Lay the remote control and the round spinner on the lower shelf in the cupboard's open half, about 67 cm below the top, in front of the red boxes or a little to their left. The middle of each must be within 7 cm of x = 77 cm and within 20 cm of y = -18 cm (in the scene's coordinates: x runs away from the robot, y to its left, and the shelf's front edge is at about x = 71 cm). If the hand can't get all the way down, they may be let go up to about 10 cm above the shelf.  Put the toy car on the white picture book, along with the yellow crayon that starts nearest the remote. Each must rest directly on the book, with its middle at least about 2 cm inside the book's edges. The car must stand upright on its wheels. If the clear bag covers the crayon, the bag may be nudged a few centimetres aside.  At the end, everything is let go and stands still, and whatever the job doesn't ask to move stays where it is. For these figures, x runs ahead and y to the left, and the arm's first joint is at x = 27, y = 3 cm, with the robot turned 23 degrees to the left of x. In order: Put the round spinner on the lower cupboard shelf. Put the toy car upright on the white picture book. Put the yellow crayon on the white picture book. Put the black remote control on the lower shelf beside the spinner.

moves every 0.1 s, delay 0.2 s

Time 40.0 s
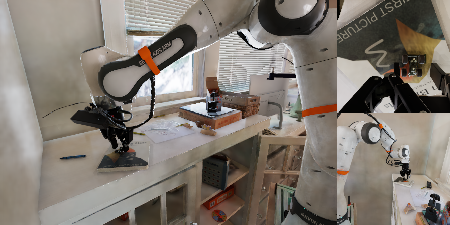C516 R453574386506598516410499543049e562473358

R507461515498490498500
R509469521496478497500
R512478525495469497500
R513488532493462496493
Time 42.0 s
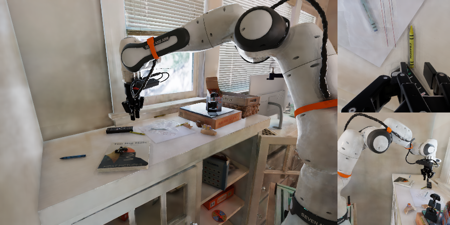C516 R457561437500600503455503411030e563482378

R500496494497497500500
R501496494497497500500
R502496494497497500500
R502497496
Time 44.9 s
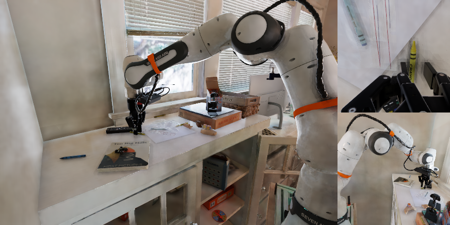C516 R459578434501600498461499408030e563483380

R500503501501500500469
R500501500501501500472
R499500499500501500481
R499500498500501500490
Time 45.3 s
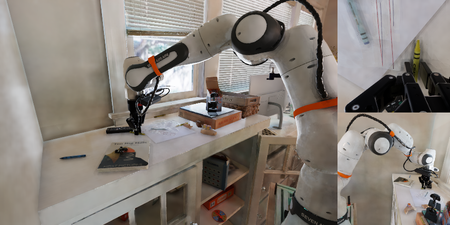C516 R459580435500600500462500407019e563483380

R499500498500500500493
R500500499500500500493
R500500500500500500493
hold
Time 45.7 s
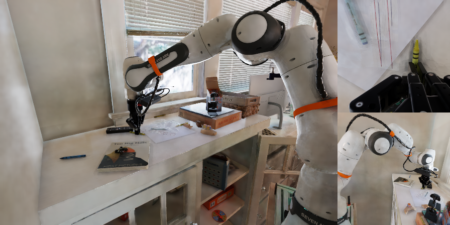C516 R459580435500600500461500408007e563483380

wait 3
R500492501
R500484501
R500474500
R500465500
R502462499
R503463498
R503473497
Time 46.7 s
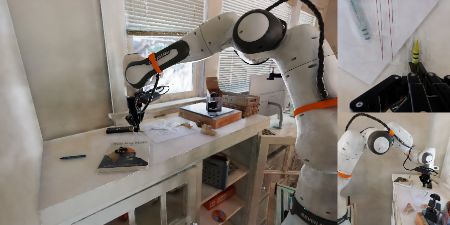C516 R458575435499600501461501408007e563482380

R503483496
R502490496497500499493
R502493496497500499493
R502493496497500499493
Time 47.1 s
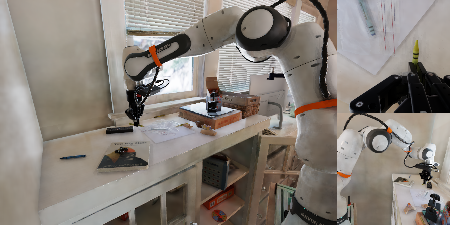C516 R458569436499600503461502408007e564481378

R502493495497500499493
R501494496497499500493
R500495497
R500497499
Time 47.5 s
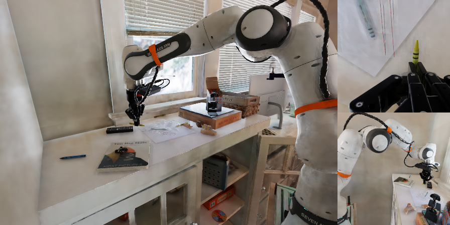C516 R459568435500600502460502408007e564481378

hold
hold
hold
hold
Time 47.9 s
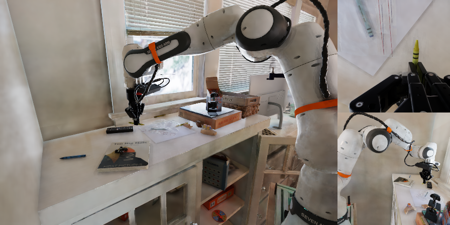C516 R459567435500600500461500408007e564481378

R502499488500507500493
R504498475500513499493
R509496452501525499493
R513494431501534499493
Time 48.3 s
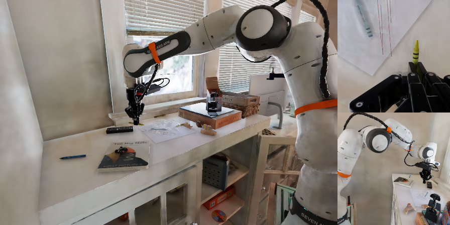C516 R458567434499600499460499408007e565480378

R518493415502542499493
R522492409504546499493
R525493413505548499493
R526496419505548499493
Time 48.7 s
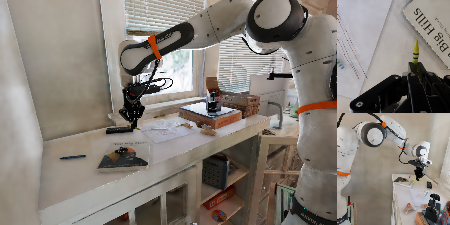C516 R459565415500600496433497425007e567475369

R523510438505538500493
R519523455504527501493
R513532477504517502493
R509535491502510502493
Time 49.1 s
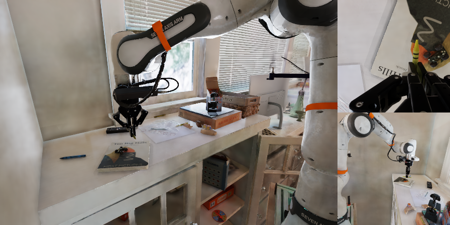C516 R464563390502600498409501458007e574467356

R505531499502506502493
R502526501502505502493
R499518502502504502493
R498512503502503502493
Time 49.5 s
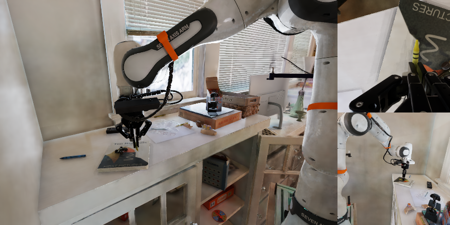C516 R467571385502600498406501466007e575466353

R497508503502503501493
R497506503502502501493
R497506503502502501493
R497506503502502501493
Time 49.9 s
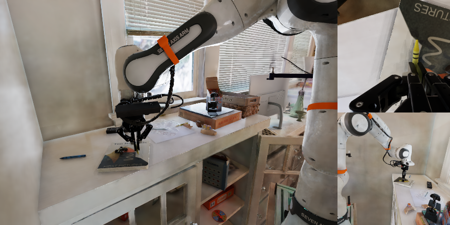C516 R468573385501600498406501467007e575466353

R498506503502502501493
R499505502
R499503501
hold
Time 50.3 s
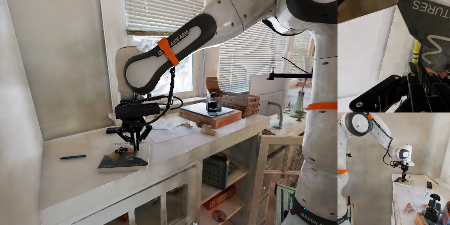C516 R467575386501600499405500469007e575466354

hold
hold
hold
R500498499500500500517
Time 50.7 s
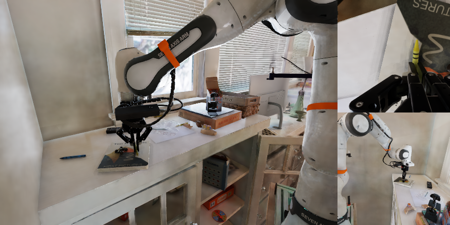C516 R467575386500600500405500469007e575467354

R500498500500500500517
R500497500500500500517
R500496500500500500508
R500482502
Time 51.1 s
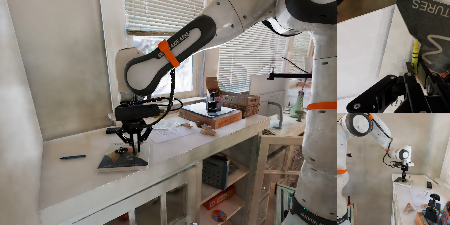C516 R467575386500600500405500469019e575467354

R500468503
R499460511499504501500
R499457518496508501500
R498466524491519504508
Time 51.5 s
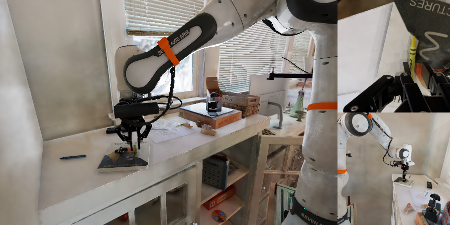C516 R466572387499600501405499469023e575466353

R497477528486528506508
R495487535482535508512
R493493540481538509506
R488495544481539510510
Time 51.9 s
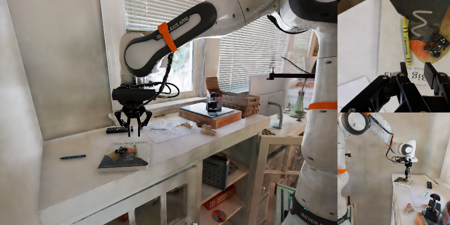C516 R465563394493600496401493489032e577466353

R484496546481540511506
R481496547481540511510
R480496547481540512506
R480495548481540512510
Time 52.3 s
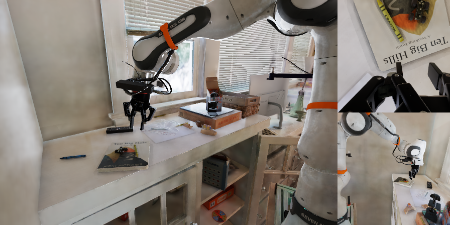C516 R464561408480597485406485530044e577467358

R480494548481540512506
R481494548481540512510
R481493549481540512506
R481494549481539512510
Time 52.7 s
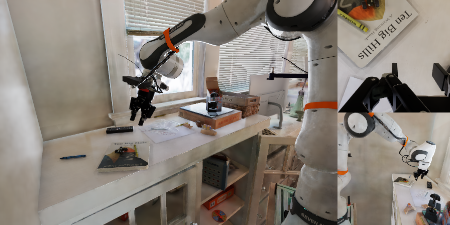C516 R460561423462591482429483568055e577469364

R481494549482539512505
R483494543484534511507
R485494537486529510500
R487495526489521508500
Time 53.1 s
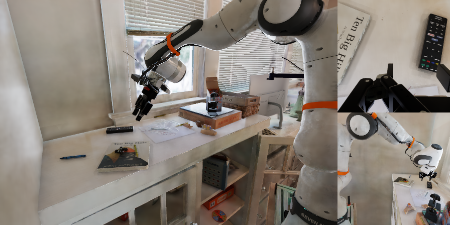C516 R456560437446583487463490592066e576471369

R489495519491514506500
R491495512494508505500
R493495508495505504500
R494495506497503503500
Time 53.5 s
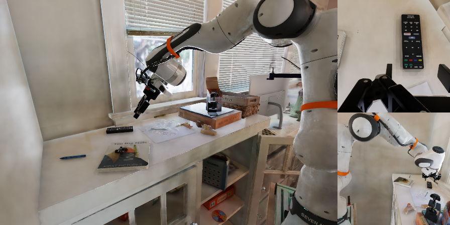C516 R454559444439579492484497599069e575472371

R495496505497502503500
R495496504497501503500
R495497504497501503500
R496497504498501502500
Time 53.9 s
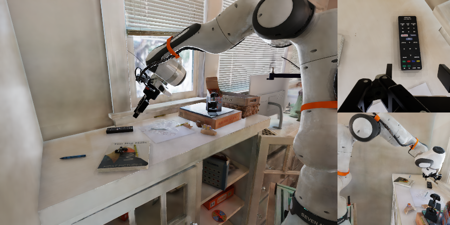C516 R454559445438578493486498599069e575472372

R497499502
R497499500
R498499498
R499499497
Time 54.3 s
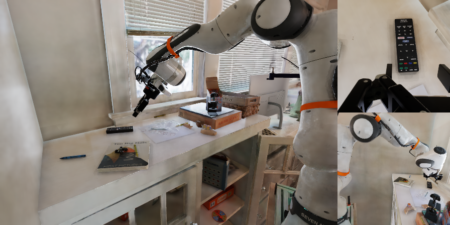C516 R453558447437577493488500599069e574473372

R500499497
R501500498
R502500499
R502500499
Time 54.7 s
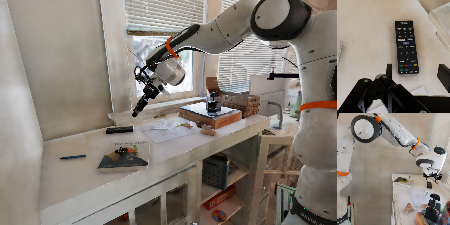C516 R452558446436577492488500599069e574473373

hold
hold
hold
hold
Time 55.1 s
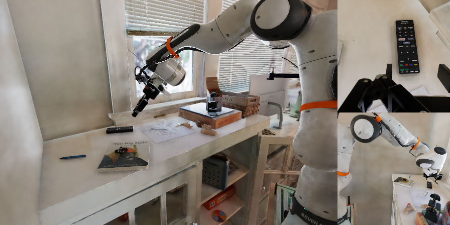C516 R452558446436577492488500599069e574473373

R495509499500499500500
R488518498
R481529498500497500495
R475536500501497500495
R473538503502497501493
R472538505503497501500
R476530505504498501500
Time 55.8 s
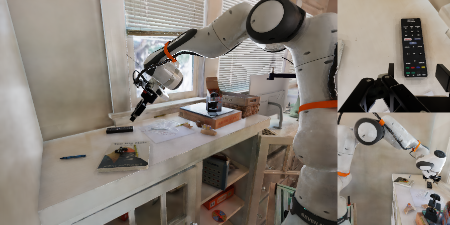C516 R449565444437577488485503599063e572475376

R481523506504499500500
R485516506504500500500
R488513506504500500500
R490513505504500500500
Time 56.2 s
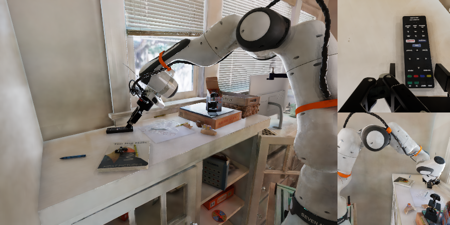C516 R444573443437576487483504599060e568480381

R491514505504500500500
R492512505504500500500
R493510504504500500500
R494507504504499500500
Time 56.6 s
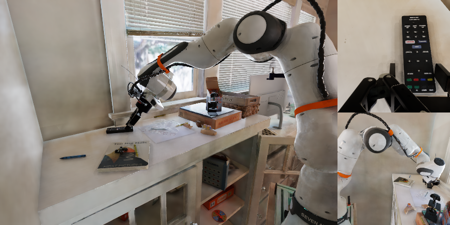C516 R442576443436576487484504599060e567482382

R494505504504499500500
R494504504504500499460
R495505504504500499460
R496505503504500499460
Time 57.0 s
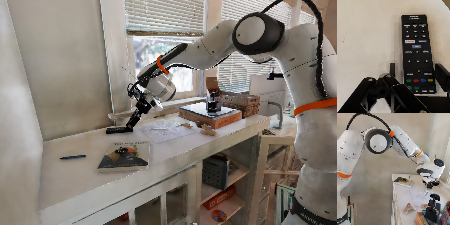C516 R442577444436576487483504599060e566482382

R498505503502500499460
R500504503501500499460
R501504502501500499460
R502504502500500499460
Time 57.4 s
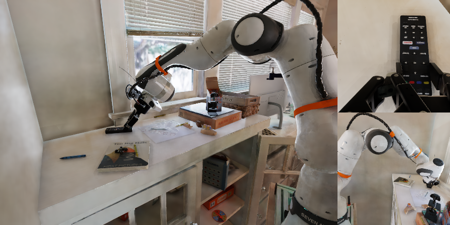C516 R440577444436576489483500599044e565483382

R502504501
R502504501
R503504501
R503504501
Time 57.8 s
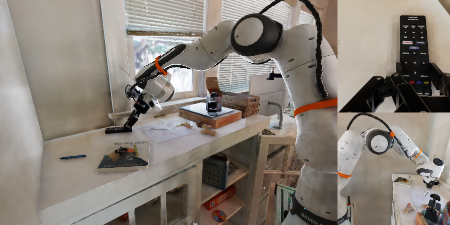C516 R440577444436576489483500598044e565483382

R503494501
R504485501
R510472501
R514459499
R517452497
R519448494
R516457491
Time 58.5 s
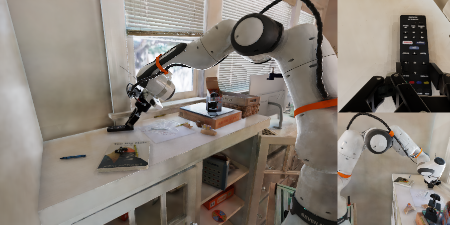C516 R442574447437577490483499599044e566482382

R512469489
R509480488
R508486487
R508487487
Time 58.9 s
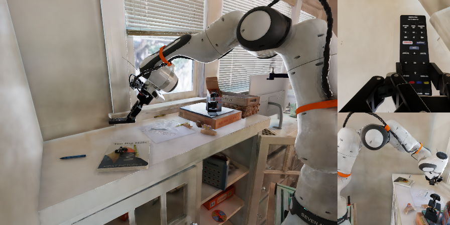C516 R444566449437577491483498599044e568479379

R508487488
R507487489
R506489492
R504492494
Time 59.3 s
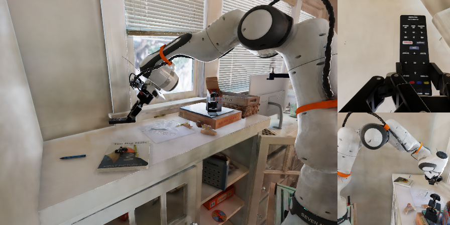C516 R445565447437577489483499599044e569478379

R501497496
hold
R498502500
R497502502
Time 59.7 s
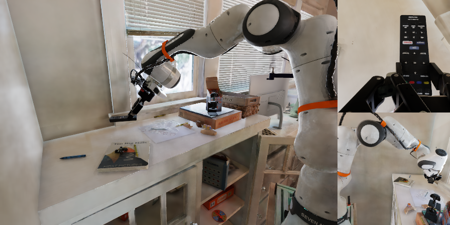C516 R447562445438577489483500598044e571476376

R497501503
R496500503
R496500503
R496500502
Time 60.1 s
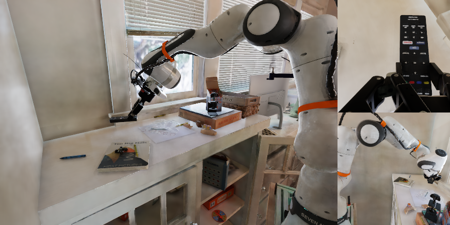C516 R447562445438577489483501599044e571476376

R496500503
R496500503
R509497496501500499490
R522493489501501496490
R543487478502501493490
R563482467502502489490
R585479455502502486490
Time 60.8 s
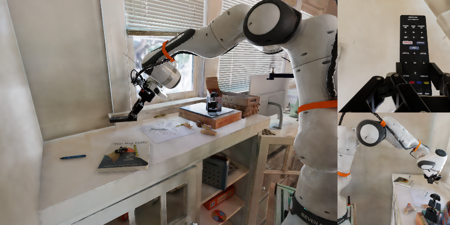C516 R448562444438577489483501599044e572475375

R600477448503503484490
R610479445503503485490
R615482444503503486490
R618487445501502489490
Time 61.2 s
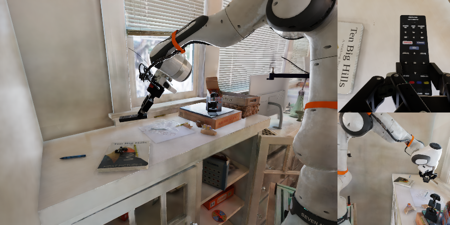C516 R464556435445583490483501599044e581467362

R617490447501501491490
R616495450500499495490
R614498452499498498490
R611504454497497501490
